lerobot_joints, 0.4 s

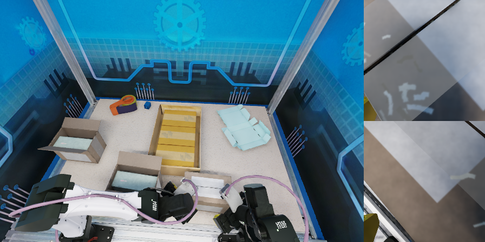R joints 11 21 28 -68 -19 -25, 105 -227 90, 36 42 -83, 69 -72 -6, 92. L joints -76 95 58 -22 -25 -30, 136 -63 82, 49 -38 -79, -67 -74 -6, 92. Camera -83 -67 818, 65 4 -76, 6 -100 0
{"right_j1.pos": 11.5, "right_j2.pos": 21.0, "right_j3.pos": 27.6, "right_j4.pos": -67.9, "right_j5.pos": -18.7, "right_j6.pos": -24.8, "right_grip.pos": 99, "left_j1.pos": -76.1, "left_j2.pos": 94.7, "left_j3.pos": 57.8, "left_j4.pos": -22.5, "left_j5.pos": -24.5, "left_j6.pos": -29.6, "left_grip.pos": 99}

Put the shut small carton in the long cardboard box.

{"right_j1.pos": 14.6, "right_j2.pos": 22.5, "right_j3.pos": 29.8, "right_j4.pos": -62.4, "right_j5.pos": -16.5, "right_j6.pos": -22.7, "right_grip.pos": 99, "left_j1.pos": -75.2, "left_j2.pos": 92.3, "left_j3.pos": 60.4, "left_j4.pos": -25.4, "left_j5.pos": -18.4, "left_j6.pos": -25.6, "left_grip.pos": 100}
